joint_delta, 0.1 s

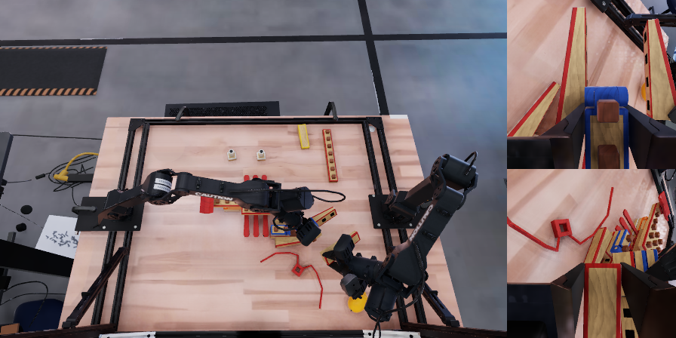R joints 58 91 59 -50 48 11, -177 -203 134, 31 68 -67, 60 41 69, 31. L joints -5 136 121 -33 8 -44, -84 -154 128, -20 -65 -73, -76 -37 53, 31. Camera -301 15 1024, 42 0 -91, -1 -100 0

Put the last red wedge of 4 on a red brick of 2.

R505523518476567465469 L500500500500500500469
